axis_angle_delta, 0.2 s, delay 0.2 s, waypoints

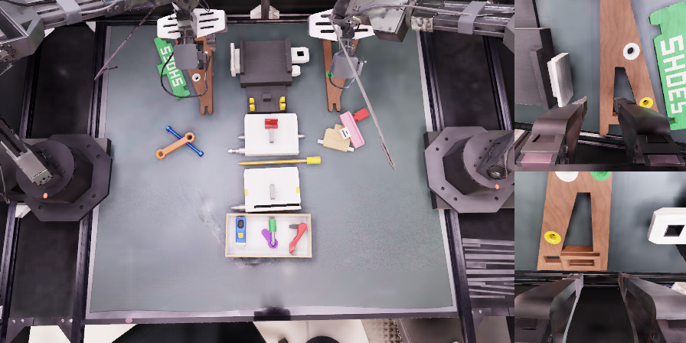R 335 -164 74, 37 0 -93, -1 100 -1, 34. L 305 144 68, 5 -15 -99, -1 99 -15, 29. Camera -160 30 802, 21 0 -98, -2 -100 0

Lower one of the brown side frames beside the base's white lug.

right position: 0.0 0.0 -0.1; rotation: -0.02 -0.55 0.84 0.2; gripper: 3.3
left position: -0.1 0.3 -3.3; rotation: 0.73 0.45 -0.51 0.7; gripper: 2.8
